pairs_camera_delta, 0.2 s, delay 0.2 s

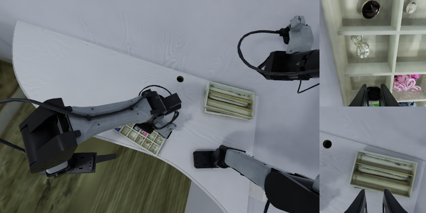R 312 -113 430, -5 -19 98, 100 3 5, 19. L -47 73 640, -12 31 94, -50 81 -32, 14. Camera 668, 7 -29 -95

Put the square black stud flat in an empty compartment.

R: position x=+0 y=+0 z=+0 grip=+1 | L: position x=+7 y=-6 z=-13 rotation rx=+0.9 ry=+2.3 rz=-0.5 grip=-4
